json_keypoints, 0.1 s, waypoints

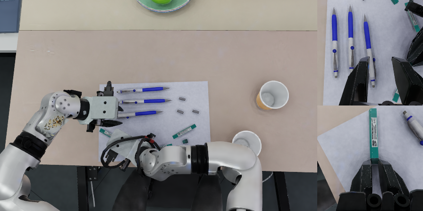R 211 107 12, 31 56 -77, 88 -47 1, 9. L 276 117 71, -2 -65 -76, -100 2 1, 28. Camera 164 -25 864, 18 5 -98, 3 -100 -5
{"right": {"points": [174.6, 38.9, 104.2, 198.8, 113.3, 12.2, 224.1, 100.0, 12.5]}, "left": {"points": [278.3, 194.9, 161.6, 252.3, 117.2, 70.7, 300.0, 116.2, 70.4]}}

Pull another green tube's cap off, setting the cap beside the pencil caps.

{"right": {"points": [174.2, 39.7, 104.2, 202.9, 111.8, 12.1, 220.6, 102.5, 12.5]}, "left": {"points": [278.6, 194.7, 161.3, 252.5, 117.1, 70.4, 300.3, 116.2, 70.0]}}
